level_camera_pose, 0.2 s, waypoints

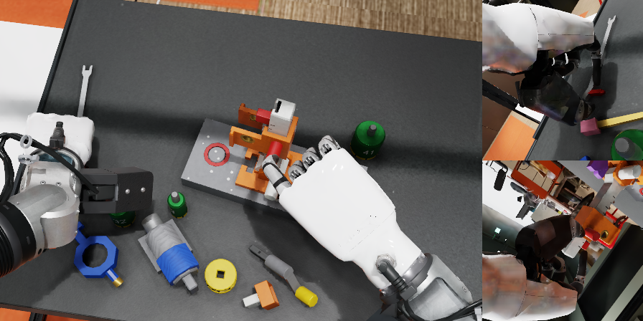R 47 595 257, -34 56 75, -68 -70 21, 25, tips 11 85 182, 0 124 182, -11 82 116, -28 85 117, -46 87 119. L -220 753 321, -13 99 -1, 3 -1 -100, 27, tips 6 -79 184, -4 -125 180, -16 -84 118, -33 -83 117, -51 -87 118. Camera 765, 0 91 41, 100 0 0
R512649314466556575432430521025t500500500i500500500m500500500r500500500l500500500 L445688330487599499503499400027t500500500i500500500m500500500r500500500l500500500

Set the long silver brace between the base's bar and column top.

R512649314466556575432430521032t500501500 L445689331487599499503500400025
